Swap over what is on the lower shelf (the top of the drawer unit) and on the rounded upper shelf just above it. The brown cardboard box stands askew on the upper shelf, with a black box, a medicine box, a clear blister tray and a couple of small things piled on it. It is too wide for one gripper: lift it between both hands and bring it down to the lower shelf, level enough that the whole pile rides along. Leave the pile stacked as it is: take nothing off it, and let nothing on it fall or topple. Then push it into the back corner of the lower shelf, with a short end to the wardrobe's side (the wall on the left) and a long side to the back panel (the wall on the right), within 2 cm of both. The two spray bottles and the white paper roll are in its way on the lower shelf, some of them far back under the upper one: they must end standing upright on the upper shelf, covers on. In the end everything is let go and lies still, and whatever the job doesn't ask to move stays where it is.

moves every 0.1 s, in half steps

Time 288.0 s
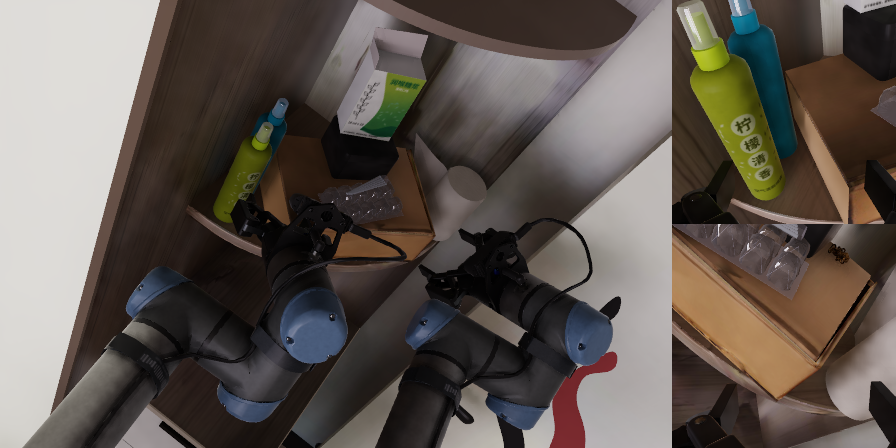C548 R632717424465557574561454565088 L559710419498546589598519492087

R496514493500494498500 L524514485503532515500
R497514495 L526514486503530515500
R497516495500496498500 L524512485503532515500
R499516498 L526512486503530515500
R499514498 L524514485503530515500
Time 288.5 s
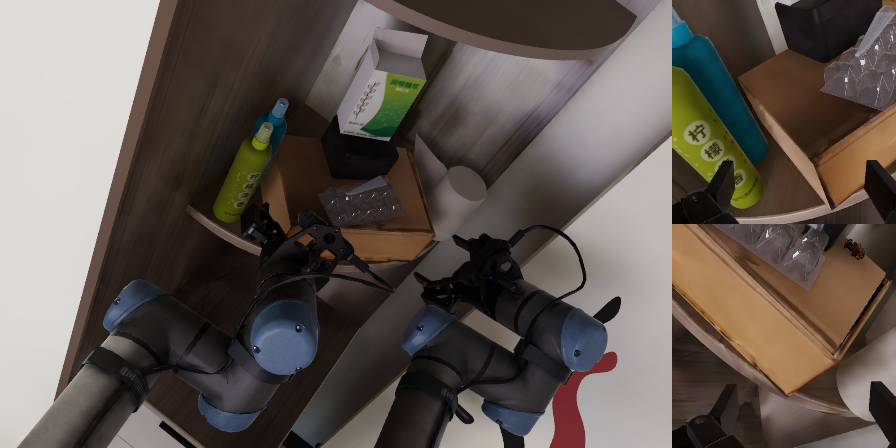C548 R631720423463558573558453566088 L565713416515546588590530469087

R498516500 L524516485501528515500
R498516500 L524518487501528513500
R498516500 L521518489501526513500
R498514500 L519522490502520509500
R496514499 L514522493502514509500
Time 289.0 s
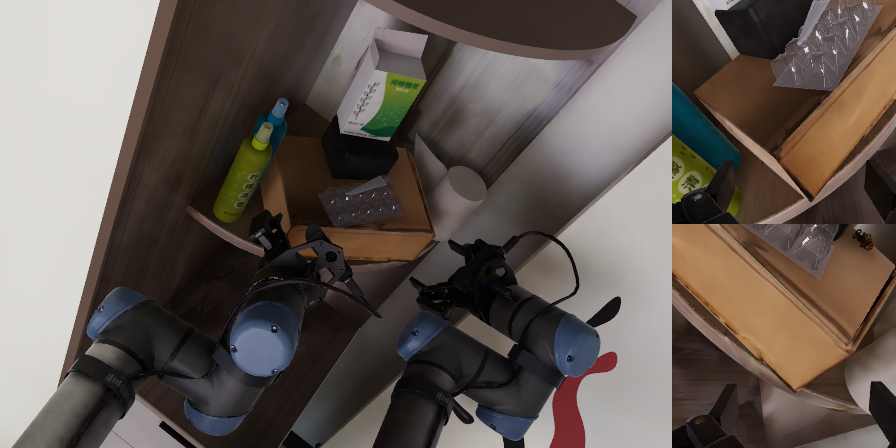C548 R631723423463557573558453566088 L570717414527547584580539453087

R496514499 L512522495501512506500
R498512500 L509518496501510504500
R498510501 L507516498501506502500
R498508501 L504516499
R498510501 L504516499
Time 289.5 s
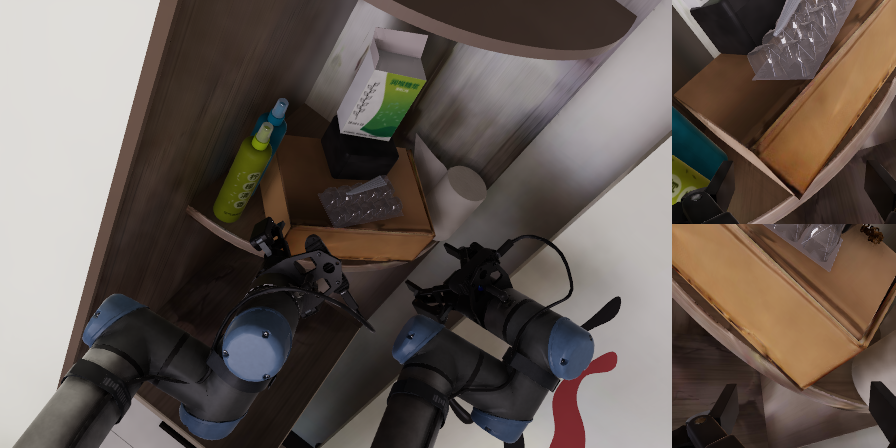C548 R630726423463557573558453566088 L572722413530547583575542449087

R500508500 L504516499500502502500
R500508500 L504514499
R500506500 L504514501
R498506500 L504512501
R498504500 L504510501
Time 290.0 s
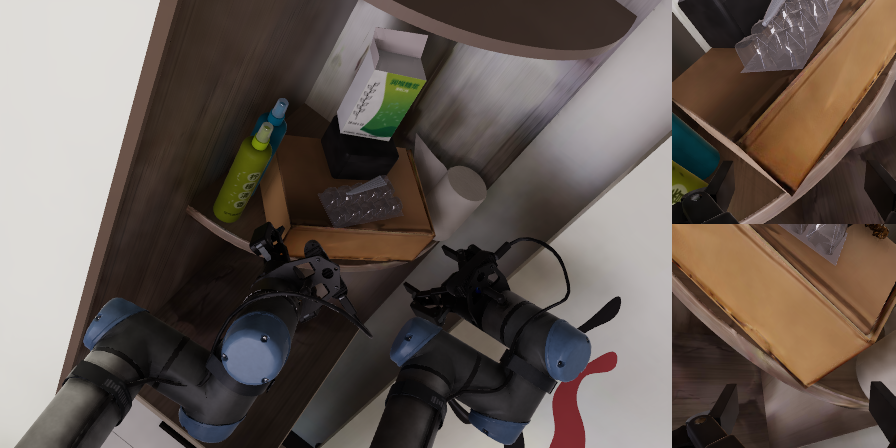C548 R630728423463557573558453566088 L573725413531547583574542448087

R498504501 L502510499
R500504502 L502510500500502500500
L502508500
R500504500 L502504500
L500506500
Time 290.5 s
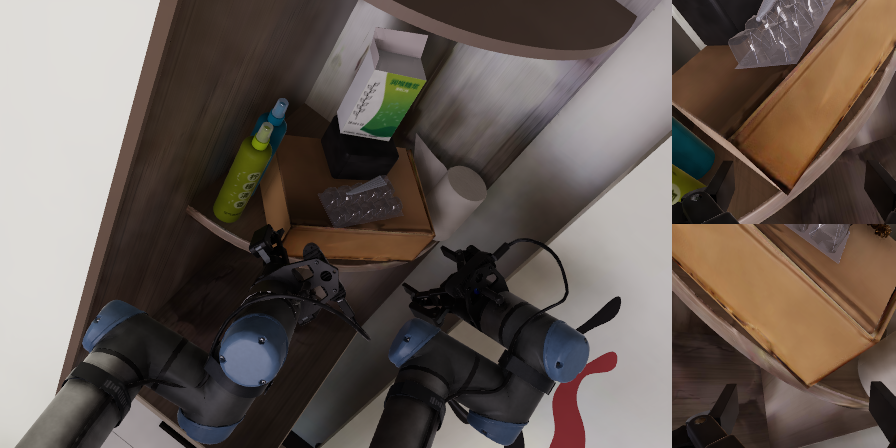C548 R630728423463557573558453566088 L573726413532547583574542448087

R500504500 L500506500
R500502502 L502508500
R500504502 L502506500
L502508500
R500504500 L502506500
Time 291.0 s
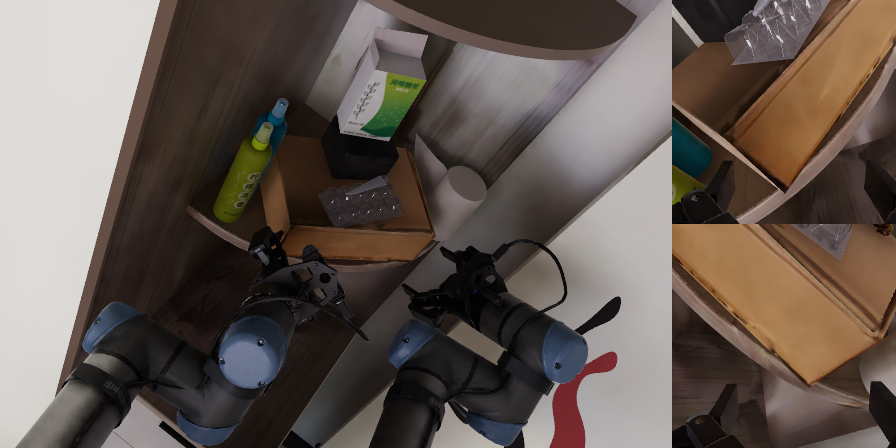C548 R630729423463557573558453566088 L573728413532547583574542448087

R500504500 L502506500
R498504500 L502506500
R498504500 L502506500
L502508500
L500506500
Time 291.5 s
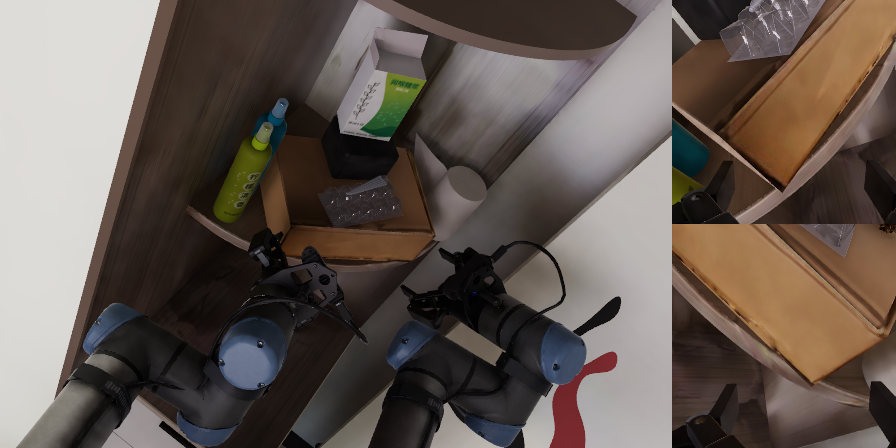C548 R630730423463557573558453566088 L574729413532547583574542448087

L500504500
hold
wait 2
R497500514 L499500512
R492500523 L496500524
R490500533 L496500532
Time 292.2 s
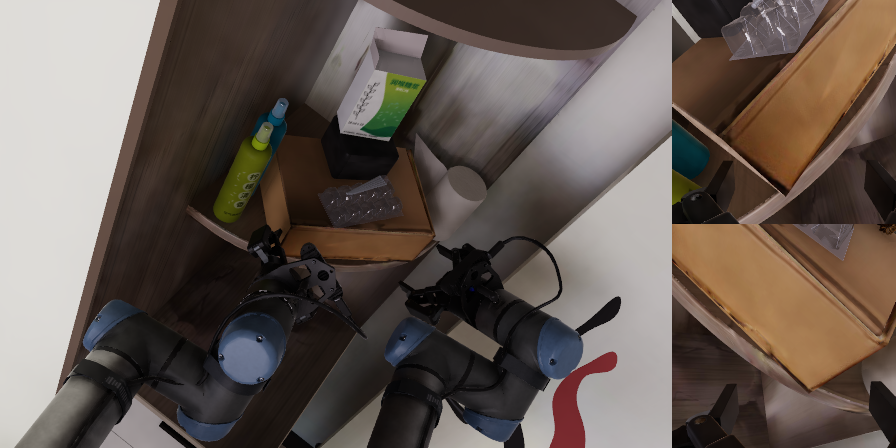C548 R629730425463557573558453566088 L573729416531547582574542448087

R490498531 L494498532
R490500531 L497498530
R491498529 L495498530
R491498527 L496500526
R494498523 L496500524
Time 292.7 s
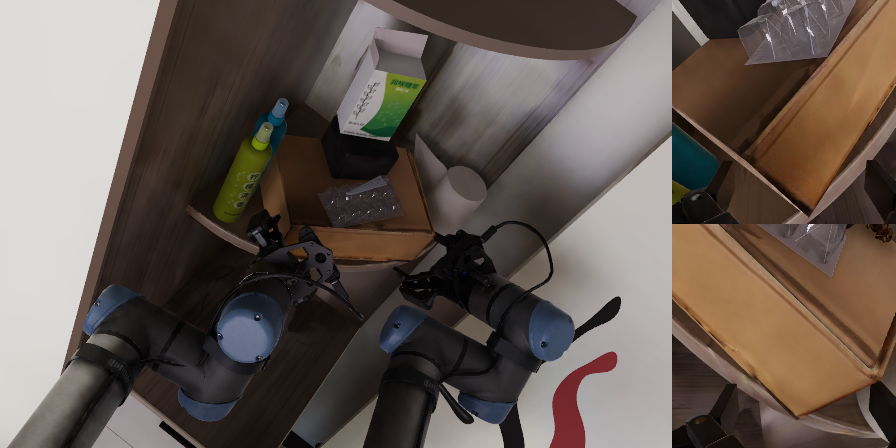C548 R627730432463557573558453566088 L572729422531547582574542448087

R496500516 L498500516
R496500516 L498498516
R496498516 L498498516
R496498517 L498498518
R496498516 L499500514
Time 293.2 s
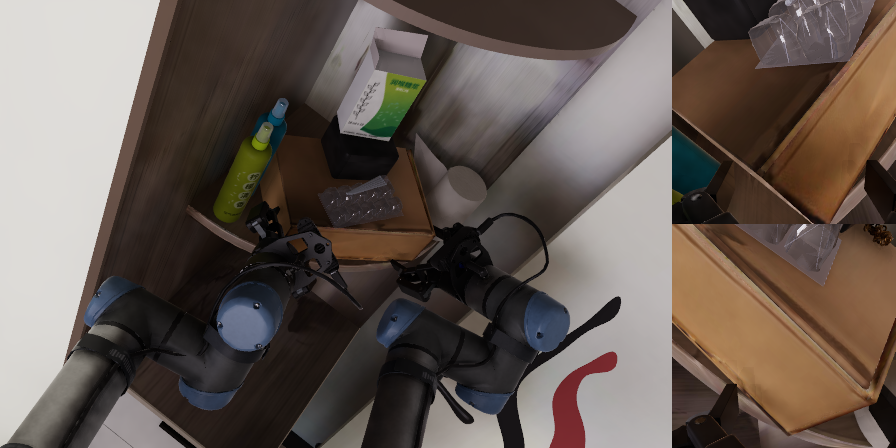C548 R626730435463557573558453566088 L572729426532547582574542448087

R497498514 L497500512
R497498512 L497500512
R497498512 L497500512
R497500512 L499498512
R498498510 L500500510
